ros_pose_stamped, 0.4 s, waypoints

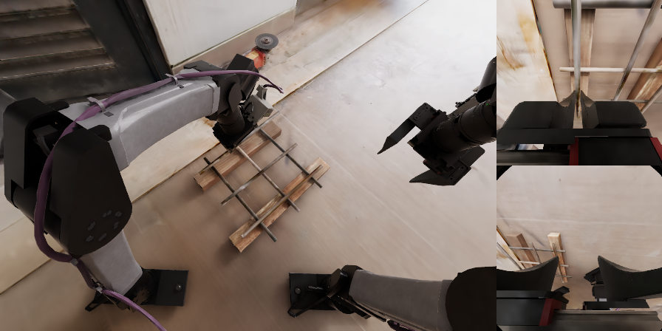R 269 -355 188, 22 -11 -97, -73 -68 -9, 86. L 354 35 88, 17 -17 -97, -74 -68 -2, 10. Camera 68 -15 578, 43 0 -90, 3 -100 1
right_pose: {position: {x: 0.2695, y: -0.3554, z: 0.1881}, orientation: {x: 0.907, y: -0.402, z: 0.124, w: 0.003}}
right_gripper: {position: 0.0860}
left_pose: {position: {x: 0.3542, y: 0.0349, z: 0.0879}, orientation: {x: 0.908, y: -0.401, z: 0.113, w: 0.041}}
left_gripper: {position: 0.0099}

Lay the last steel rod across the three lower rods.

right_gripper: {position: 0.0870}
left_pose: {position: {x: 0.3450, y: 0.0402, z: 0.0577}, orientation: {x: 0.912, y: -0.402, z: 0.079, w: 0.037}}
left_gripper: {position: 0.0000}
